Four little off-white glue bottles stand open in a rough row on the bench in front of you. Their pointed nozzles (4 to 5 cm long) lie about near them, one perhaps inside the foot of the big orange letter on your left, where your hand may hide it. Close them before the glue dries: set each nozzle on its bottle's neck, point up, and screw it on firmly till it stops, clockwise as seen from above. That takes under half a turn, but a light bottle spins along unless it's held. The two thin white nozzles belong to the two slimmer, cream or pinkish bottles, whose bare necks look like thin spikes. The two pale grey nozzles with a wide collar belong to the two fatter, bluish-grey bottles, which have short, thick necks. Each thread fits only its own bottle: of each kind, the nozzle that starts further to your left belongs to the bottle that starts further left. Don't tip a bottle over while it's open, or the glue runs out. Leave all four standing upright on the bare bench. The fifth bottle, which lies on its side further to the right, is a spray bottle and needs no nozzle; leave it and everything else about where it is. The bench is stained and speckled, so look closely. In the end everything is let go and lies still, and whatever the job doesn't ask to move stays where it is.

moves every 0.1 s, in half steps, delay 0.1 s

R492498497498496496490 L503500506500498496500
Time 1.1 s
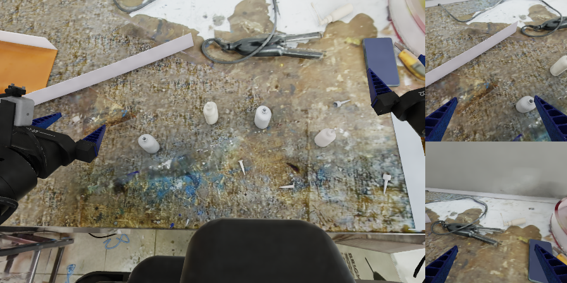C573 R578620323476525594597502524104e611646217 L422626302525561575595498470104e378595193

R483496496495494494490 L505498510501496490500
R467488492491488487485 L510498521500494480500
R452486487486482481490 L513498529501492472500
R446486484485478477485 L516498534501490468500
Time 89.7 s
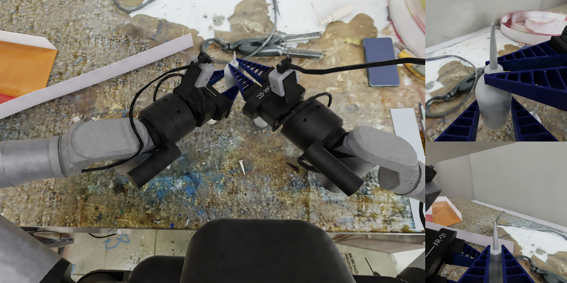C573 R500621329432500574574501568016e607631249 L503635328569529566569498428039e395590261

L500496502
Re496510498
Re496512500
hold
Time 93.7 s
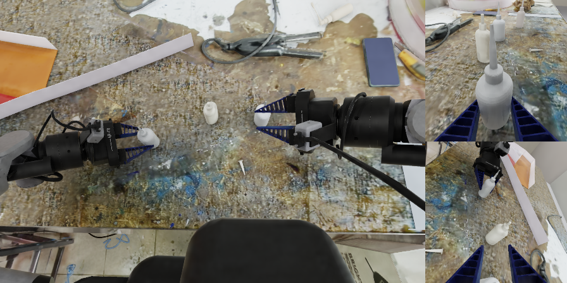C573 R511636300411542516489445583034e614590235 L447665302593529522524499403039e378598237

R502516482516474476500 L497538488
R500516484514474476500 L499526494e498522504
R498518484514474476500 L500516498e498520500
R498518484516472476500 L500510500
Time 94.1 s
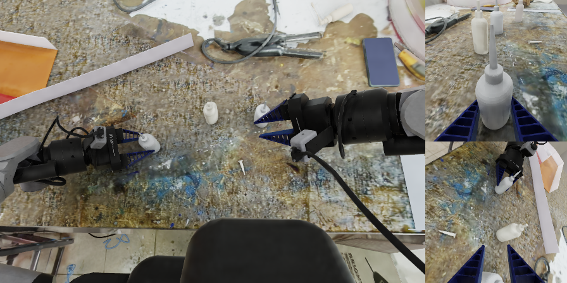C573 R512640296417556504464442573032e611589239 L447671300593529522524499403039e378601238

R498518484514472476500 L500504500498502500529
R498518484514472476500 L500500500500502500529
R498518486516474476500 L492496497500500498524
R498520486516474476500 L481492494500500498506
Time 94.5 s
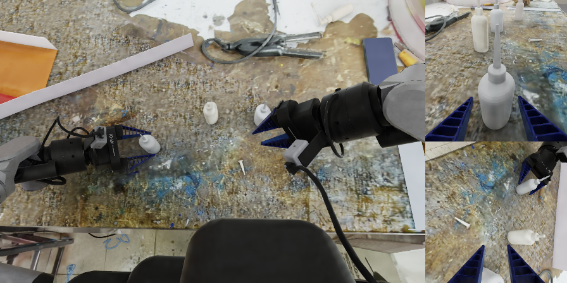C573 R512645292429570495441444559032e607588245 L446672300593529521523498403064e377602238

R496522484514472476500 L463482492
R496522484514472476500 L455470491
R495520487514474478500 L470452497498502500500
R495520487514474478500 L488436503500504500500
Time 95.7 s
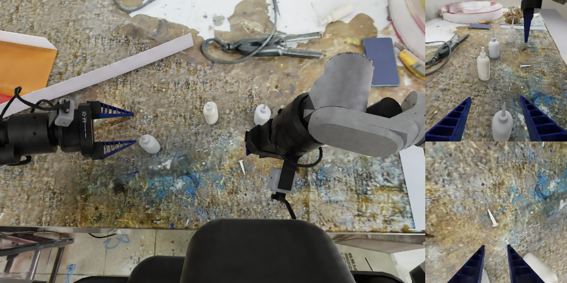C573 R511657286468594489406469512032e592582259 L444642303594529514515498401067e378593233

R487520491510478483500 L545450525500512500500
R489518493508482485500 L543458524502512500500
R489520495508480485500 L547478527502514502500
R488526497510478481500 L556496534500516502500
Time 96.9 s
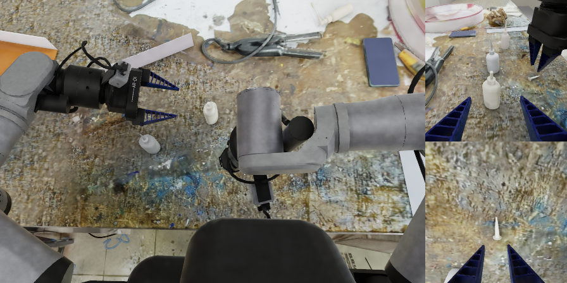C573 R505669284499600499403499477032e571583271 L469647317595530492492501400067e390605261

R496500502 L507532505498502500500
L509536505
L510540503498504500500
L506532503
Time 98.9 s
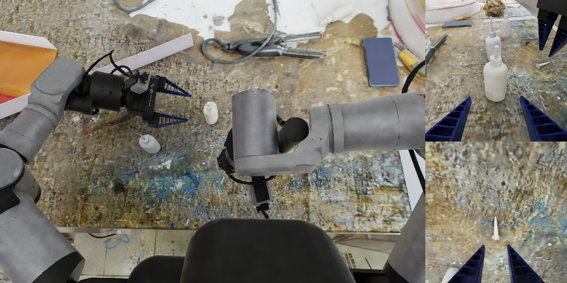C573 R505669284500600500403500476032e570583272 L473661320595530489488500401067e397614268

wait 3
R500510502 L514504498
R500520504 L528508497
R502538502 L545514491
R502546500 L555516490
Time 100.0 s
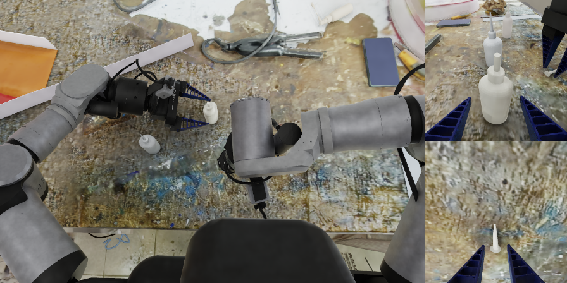C573 R504678286500600501403500476032e568587274 L486666318595530489489500401067e400615270

R502508496500500500468 L510502499500502500460
R504504498500500500468 L506500499500502500460
R504502498498500500482 L502498500500500500460
R504502498498500500492 L500496500500500500465
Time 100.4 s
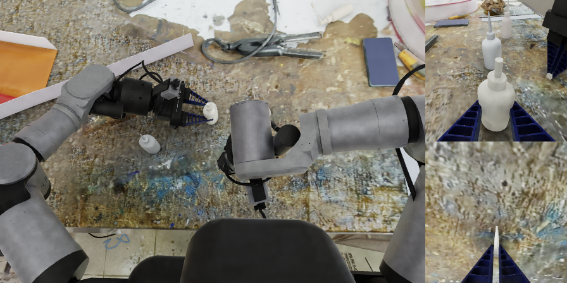C573 R504679285500600501403500475009e568587274 L488667318595530488488500401034e401616270

R502502498500500500492 L500498500500500500467
R502502498500500500492 L500498502500500500467
L500498502500500500467
R502488498 L500488500
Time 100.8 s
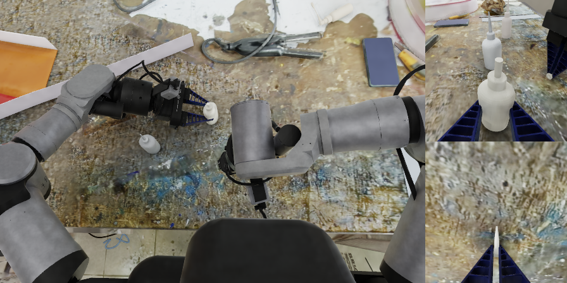C573 R504679285500600501403500475009e569587274 L488667318595531488488500401034e400616270

R502476498 L502482500
R498452504500502502492 L504464502500494500490
R497438506499506506492 L506450503500490500490
R496442515495514513492 L513440507502480500490
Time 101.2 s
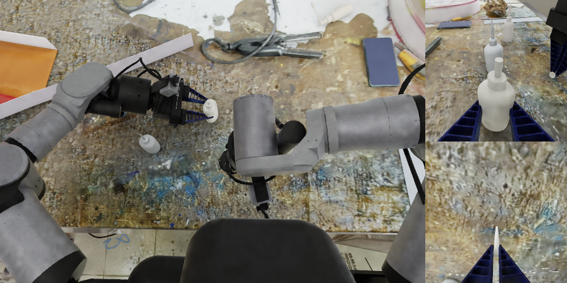C573 R505673284499600499403499477009e571585273 L488662319595531491491499400034e398612269

R498454518494518519492 L519440508502474500490
R500464520490524523492 L523442506500470498490
R500470520488526523492 L523446508500468498490
R500474522488528523492 L523452506500468500490
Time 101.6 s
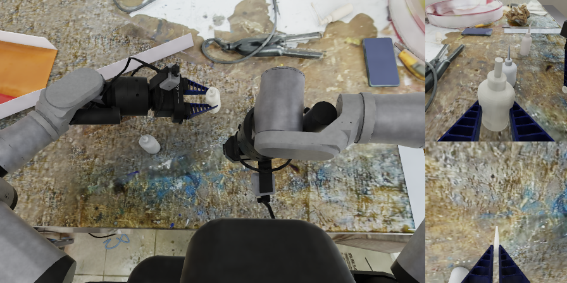C573 R505664287485599494402485491009e579584269 L491651322594531511512499401034e392604262

R498474520489528525492 L525456505502468500490
R500474520489528525492 L525464505502468500490
R500472520489526525492 L523468506500466498490
R500472522489526525492 L523470506500468500490
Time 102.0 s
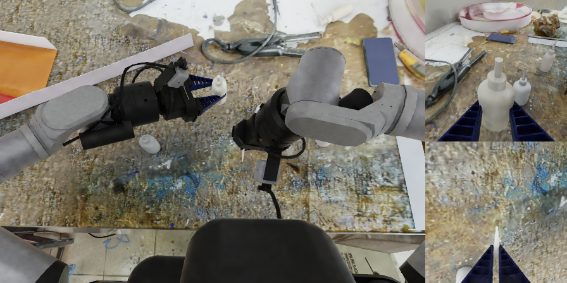C573 R505659291466594490406468513009e588587265 L496642325588531535537500407034e389597257

R500474522491528525492 L523474506500468500490
R502474522491528525492 L521478508500466500490
R502474518488526523492 L523484504500468500490
R502474520488526523492 L523490504500472502490
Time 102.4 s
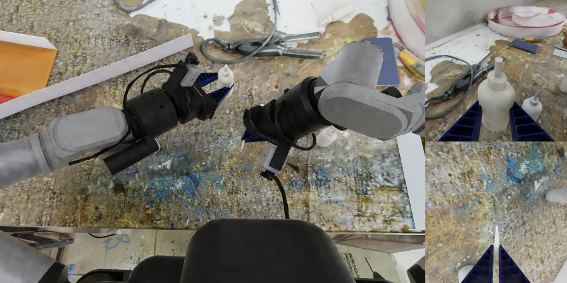C573 R505654295448585491418454533009e596589260 L499637328576531557560499420034e392590257

R500472522489528525492 L521494504500474500490
R502472522489528525492 L516498502500480500490
R502474520489526525492 L514498498500488500490
R502474518488526523492 L508498499
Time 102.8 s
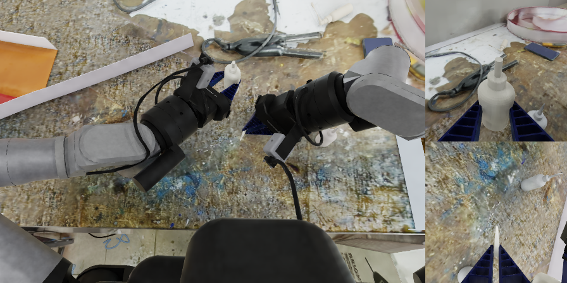C573 R506648299432573496436444553009e602592255 L502637329565531569573499432034e398587262

R502474518488526523492 L504498500
R502474518489526525492
R504476518489526525492
R504474518488526523492
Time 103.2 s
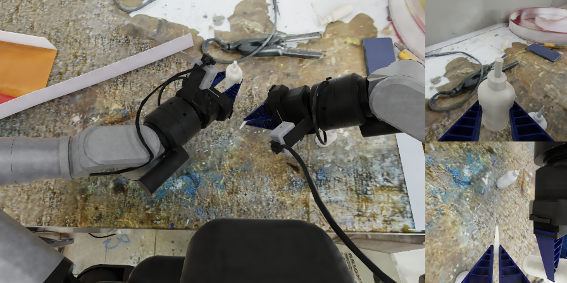C573 R506643303420560504459440568009e607594249 L503637329564531570574500433034e399586263

R502474518488526523492
R502474518488526523492
R502476518486526524492 Le496510500
R502474518489526525492 Le496510500
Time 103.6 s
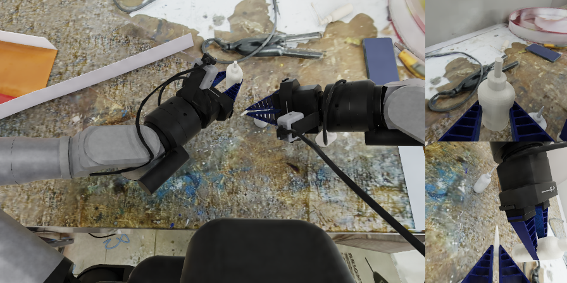C573 R507638307413546516484441579009e611595244 L503636329564531570574500432034e399587263

R502474516488526523492
R504474516488526523492
R502474516488526523492
R502476516488524523492
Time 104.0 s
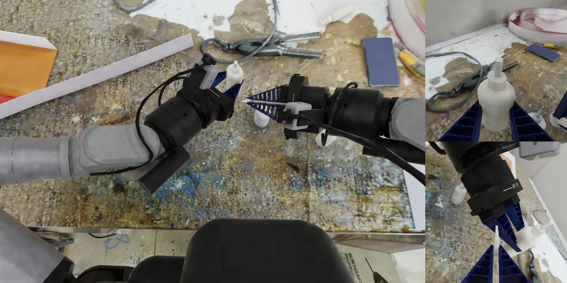C573 R507632312410530533514450585009e614596239 L503637329564531570574499432034e399587263

R502474516489524525492
R504474518488526523492
R502476516488526523492
R502474514488526523492
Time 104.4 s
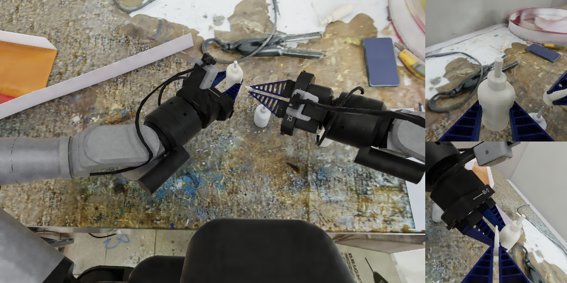C573 R508627316413519546536460585009e615597236 L503636329564531570574500432034e399588263

R502474514488524523492
R502472516491524525492
R500474516489526525492
R499476512488524523492
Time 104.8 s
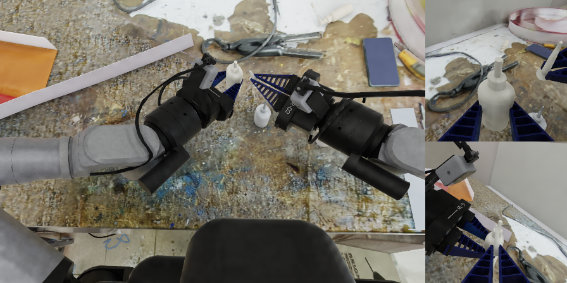C573 R510622320421509561558475578009e616600235 L503636329564531570574500432034e399588263

R497476508492518519492
R497482506494514515492
R497484506495512513492
R496484504497510510492
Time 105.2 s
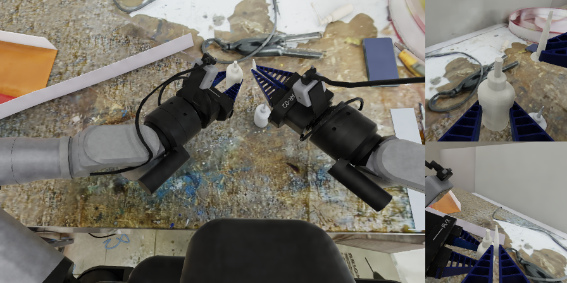C573 R510618323431503572572490569009e615603238 L503636329564531570574500432034e399588263

R496486504497508510492
R496486504497508510492
R498488502497506508492
R498488502497506506492
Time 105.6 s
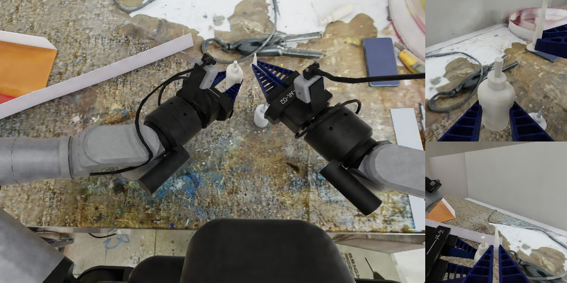C573 R510617324435501576576496565009e615604240 L503636329564531570574500432034e399588263

R498486504497508508492
R496490500
R496494496
R498496498
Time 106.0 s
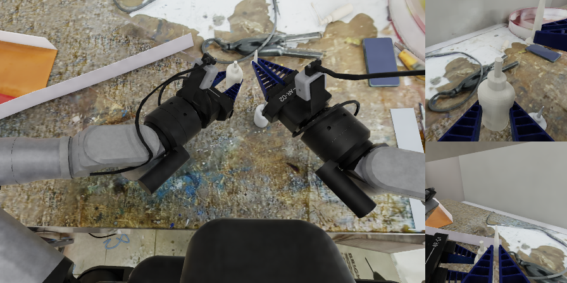C573 R510616325438500579579500562009e614605241 L503636329564531570574500432034e399588263

R498496498
R498496500
R498496500
R498496500
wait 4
R490500503 L502500498498498496490
R482500504502500500492 L504500496493496495490
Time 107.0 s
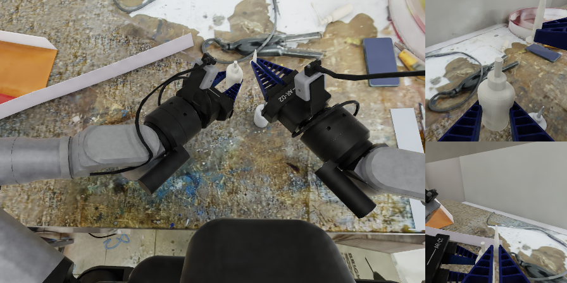C573 R510615325438500578578500562009e614606242 L503636329564531570574499433034e399588263

R471506507502498500492 L505502493494500497490
R463506510504500502492 L506498497
R467506510
R474508505
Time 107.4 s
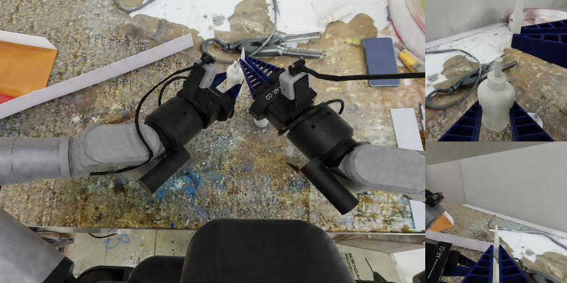C573 R503615326438497578578499562009e610610249 L503637328564532570574496433034e399588264

R489508505
R496510502e498518502
R502512502e502518498
R502516500
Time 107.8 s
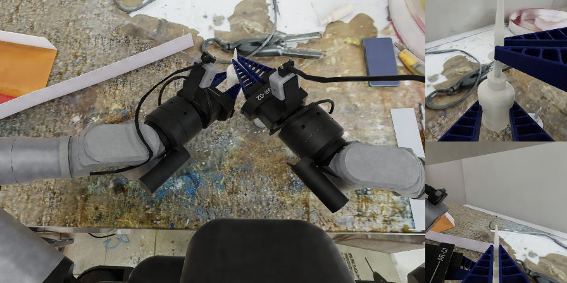C573 R501616327438497578578499562009e608613252 L503637328564532570574496433034e399588264

R500518500
R500522500
R500524500
R500520500
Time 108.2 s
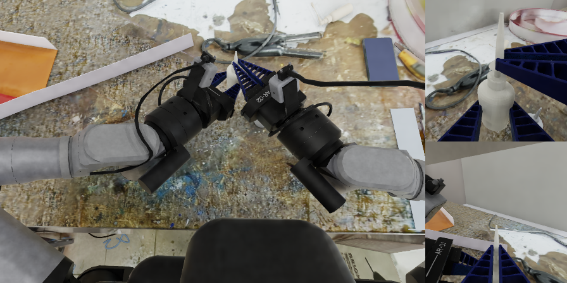C573 R501619327438496578579499562009e608616251 L503637328564532570575495433034e399588263

R500518496498494500491 L501500490502516500490
R501510492500488500492 L502500482502530500490
R502504486500476500492 L500504480498536500490
R504504483500466500492 L500504478498536500490
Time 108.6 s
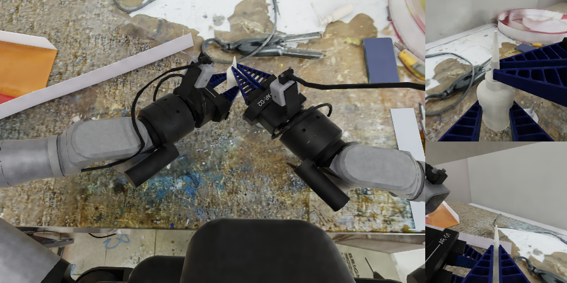C573 R500621325432496573573499568009e610617249 L504636326574531560564496424033e395588260

R504504481500464498492 L500502478500536500490
R504506481498464498491 L500504480500536500490
R504504483500464500491 L500502482500536500490
R504502483500464500491 L500500484500536500490
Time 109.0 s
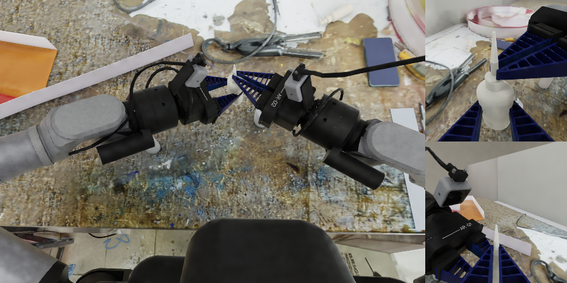C573 R500621321415497552552499585009e613616243 L504636321587531538541496409034e393590258

R504502483500464500491 L498502484500536500490
R502502482500464500492 L498502484500534500490
R502502484500464500492 L498500486500534500490
R502502484500464500492 L497500488500534500490
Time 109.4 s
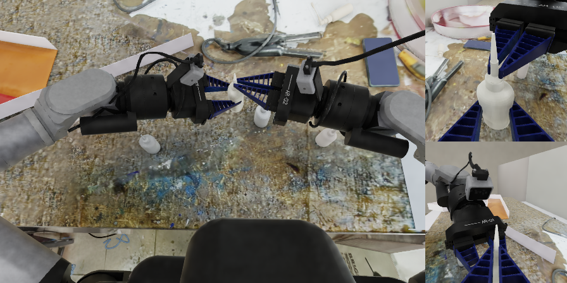C573 R500621316404497527527499596009e611620246 L504637316594531512514496401033e395592262

R502504482500464500492 L497500488500534500490
R502504482500464500492 L497500490500532500490
R500504482502464498492 L497500490500532500490
R500506480502462498492 L497500490500532500490
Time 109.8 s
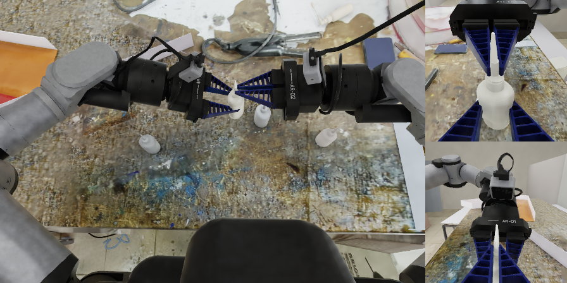C573 R500621312400496500500499600009e605622254 L504636311594532486487496401033e402595269

R500504486500472498492 L497500490500534500490
R501504490500482500492 L497500492500534500490
R502510496500492500492 L500500500500518500490
R500514500 L501502506
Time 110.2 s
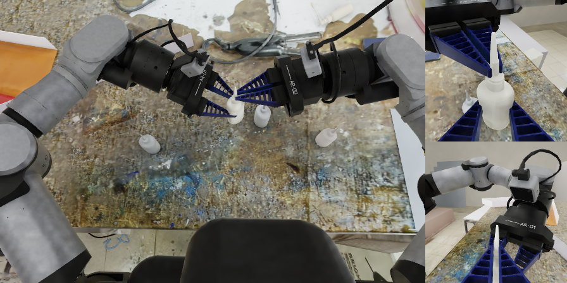C573 R500621309402496482482499598009e598622261 L504637307588532464463496407033e412598276

R500512502500506498492 L501500512500482498490
R500512504500512498492 L502498520500468498490
R501508506500522498492 L502496518498464498490
R501508510500530498492 L500496520498462498490
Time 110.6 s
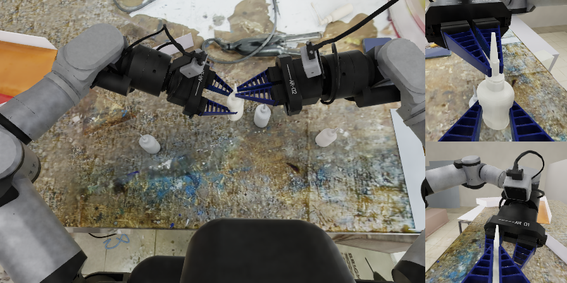C573 R500622311401496490490499600009e601622259 L504637310592532476476496403033e407597273

R501508510500534498492 L500496520500462498490
R501508510498534500492 L500496520500464500490
R501508512498534500492 L502496518500464500490
R502508514500536498492 L500496518500464498490
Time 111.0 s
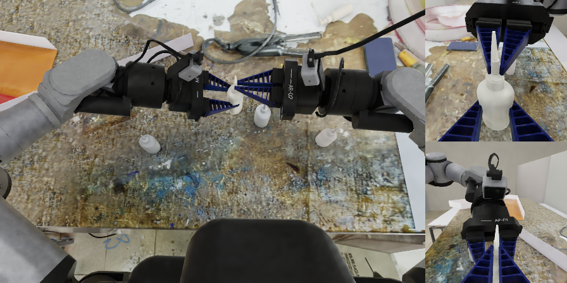C573 R500622316401496516516499599009e609621249 L504637315595532502504496400033e398593265

R501508512500536498492 L500496518500464498490
R502508514498536500492 L500498518500464500490
R502508516498536500492 L500498518500464500490
R502508516498536498492 L500498516500464500490
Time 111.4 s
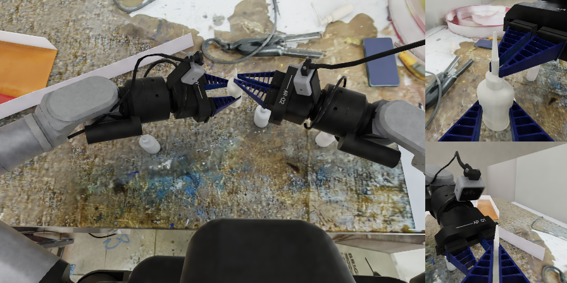C573 R501622320410496543543499590009e613619243 L504637320591531528531496405033e393591260

R500510516498536498492 L500500516498464500490
R500508518500538498492 L500500516500464500490
R502508518500538498492 L500500516500464500490
R502508518498536500492e476526535 L502500514500464498490
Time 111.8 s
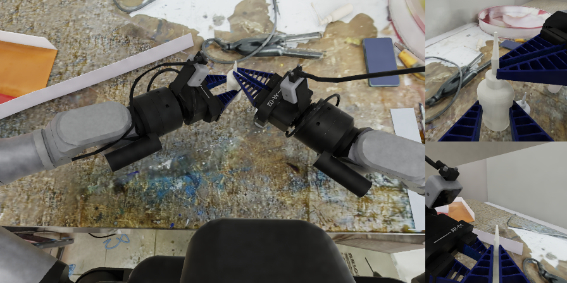C573 R501622324425496566566499575009e612617245 L503637325580531552555496417033e394589259

R502506514498528500492e477532531 L502498516500464500490
R503508510498518500492 L502498516500466500490
R500506504498508498492 L501498508500480500490
R500504498
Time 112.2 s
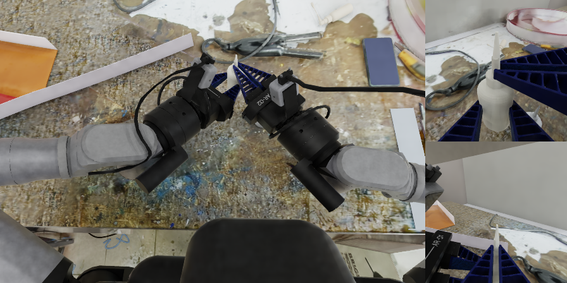C573 R501622327438496578578499562009e608621250 L503637328565532569574496433033e398588263

R500500498
R500496498
R500492498
R500490498
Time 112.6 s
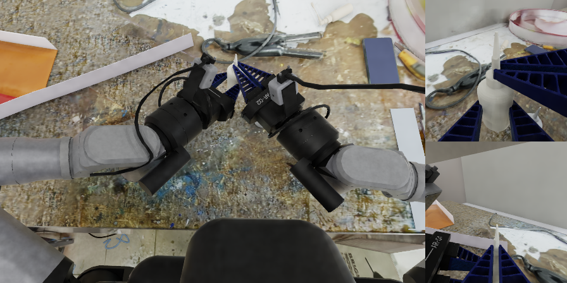C573 R501622327438497578578500562009e608620251 L503636328564531570575496434033e399587264

R500488498
R500486498
R498484498
R498486498 L498504500
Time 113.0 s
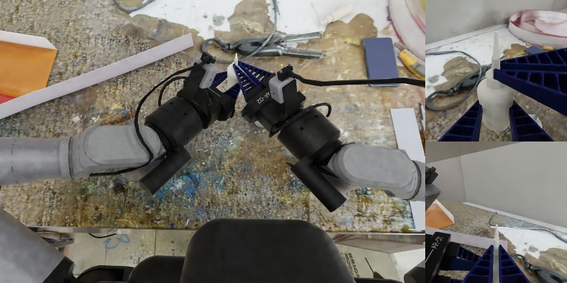C573 R501621327438498578578500562009e608619251 L504636328564531570575496434033e399587264

R498488498 L498504500
R498488496 L498506500
R498488496 L498506500
R498490496 L498506500
R498490496 L498506500
R498490498 L498508500
R498492498 L498508500
R498494498 L498508498
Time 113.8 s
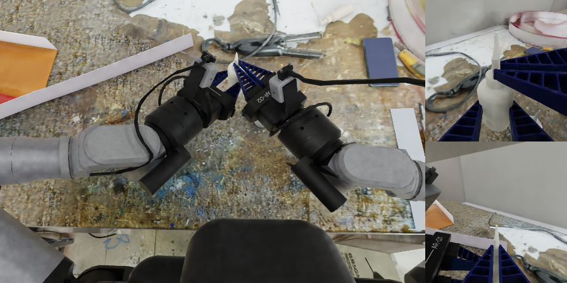C573 R502620327438498579579500562009e608618251 L504635328564530570575496433033e399587264

R498496498 L496510498
R498496498 L496510498
L496512498
L496512498
R500498498502500500514 L496512498
R500498498502500500514 L496512498
R500506500498500500511 L498510498
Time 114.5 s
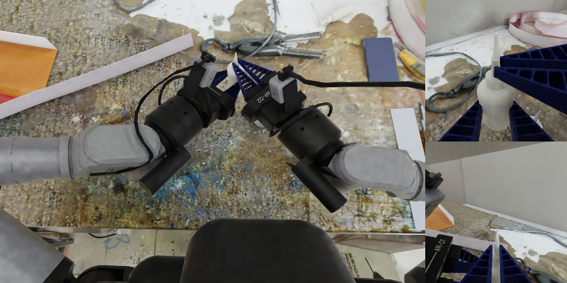C573 R501617327437495578578498563016e608618251 L503636329564531570575496434033e399587264

R507524507492502499500 L504496498
R507518507 L504496498
R504510504 L502496500
R504508504
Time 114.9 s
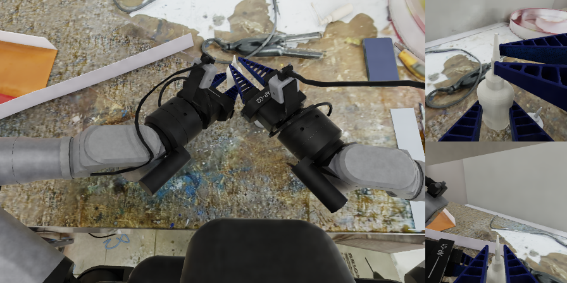C573 R501618327437496578578499563022e608618251 L503637328564532570575495434033e399588263

R497506494500486500500 L502498486502516500490
R490504485500470500500 L501498474500530500490
R498506480500468500500 L493502475498532500490
R501508476500468500500 L493502475500532500490
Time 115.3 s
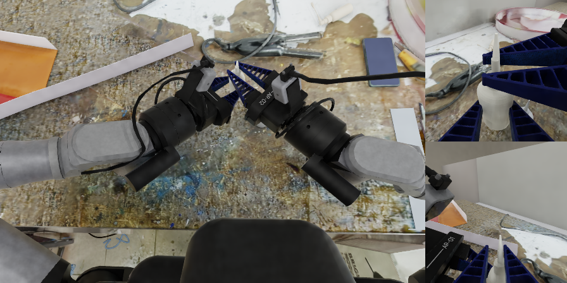C573 R499620324427497568568499573022e611616247 L505636324574531560564496423033e395588260

R503508472500466500500 L493504475500532500490
R505506473500468500500 L493504475500532500490
R505502473500468500500 L493504475500532500490
R503500474500466500500 L493502475500534500490
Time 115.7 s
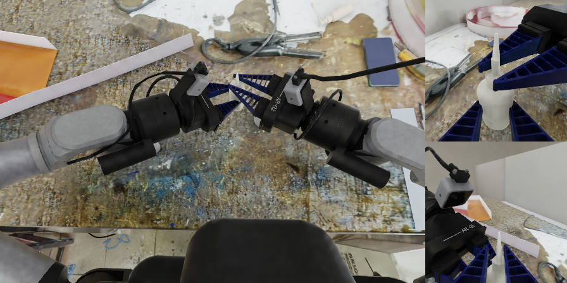C573 R498621317412497547547499588022e614616242 L505636317587531539542496409033e391589256

R503498475500466500500 L493500475500534500490
R501498474500466500500 L495500474500532500490
R499500472500468500500 L499500474500532500490
R499500472500466500500 L497500474500534500490
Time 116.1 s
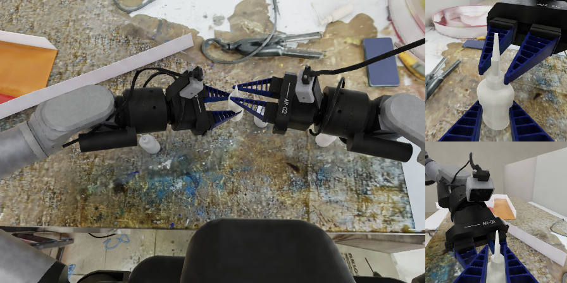C573 R498621310403497523523499597022e613616244 L504636310594531515517496402033e391591257

R500500486500480500477 L497500488500518500490
R502498502500496500477
R500498500500500500490
R500498498500500500492
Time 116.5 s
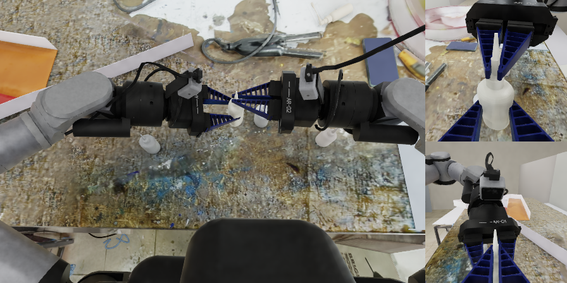C573 R499621308401497511511499599008e611617247 L504636307595531504506496400033e393592260

R500500498500500500492
R498500498500500500492
R499500512500514500492 L500502516498484500490
R501502526500530500492 L499502530498470500490
R501502526500534500492 L499500530500466500490
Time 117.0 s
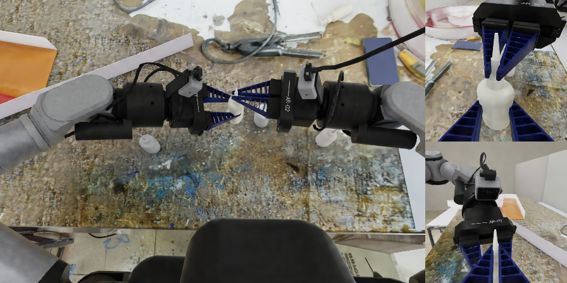C573 R499621310402497520520499598008e612617246 L504636310594531512514496401033e392592259

R499500526500532500492 L499500530500466500490
R499500526500534500492 L499500530500464500490
R501500526500534500492 L499500530500464500490
R501500524500532500492 L499500528498466500490
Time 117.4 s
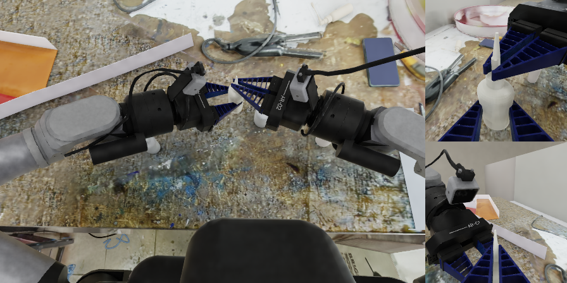C573 R499621317410497544544499590009e614616242 L504637317588531536539496408033e391590257

R501500526500534500492 L497500530498466500490
R499500526500532500492 L497500530500468500490
R498500520500526500492 L497502525500472500490
R498500516500520500491e486526520 L498500520500476500490
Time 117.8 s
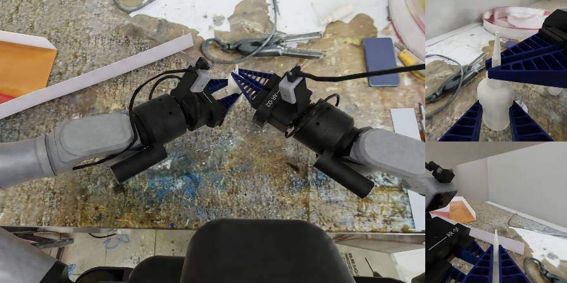C573 R500621324424497564564499576009e612617245 L504636323577531555559496419033e393588258

R499500508500510500491e491522511 L499500510500486500490
R499498506500508502491 L499500508500490500490
R501498508500512500491 L499500510500490500490
R501498510500512500491 L499500512500488500490
